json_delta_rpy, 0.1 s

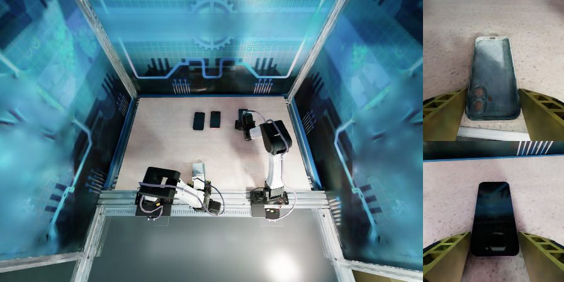R 497 -221 12, 78 -4 -63, -5 -100 0, 71. L 82 69 12, 76 5 -65, 7 -100 0, 74. Camera -191 -5 972, 50 1 -87, 0 -100 -1

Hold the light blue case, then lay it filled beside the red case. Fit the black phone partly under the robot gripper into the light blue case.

{"right": {"position": {"x": 1.0, "y": 0.3, "z": 8.6}, "rotation": {"roll": 0.0, "pitch": -1.1, "yaw": 0.0}, "grip": 0.32}, "left": {"position": {"x": 2.5, "y": 0.7, "z": 17.0}, "rotation": {"roll": -0.1, "pitch": 0.0, "yaw": -1.0}, "grip": 0.35}}
